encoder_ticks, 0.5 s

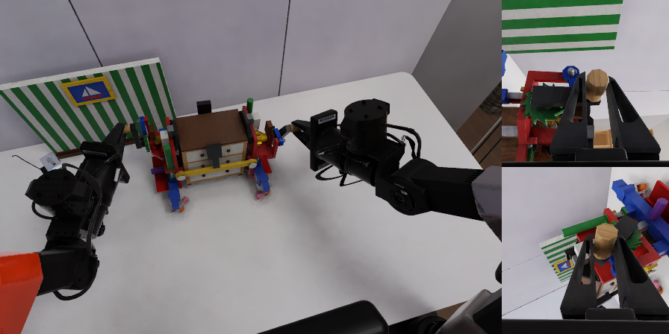R joints 22 98 -51 -24 0 100, 420 -164 161, 85 33 -41, -45 2 -89, 16. L joints -19 111 -45 -70 -4 -87, 481 161 186, 92 -38 0, -1 -4 100, 15. Camera 58 25 663, 51 -13 -85, -26 -97 0
2299,3162,1466,1773,2043,3186,16,1829,3316,1539,1257,2001,1055,15

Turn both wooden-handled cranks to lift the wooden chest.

2299,3162,1466,1773,2045,3185,0,1839,3278,1415,1574,2005,1006,0
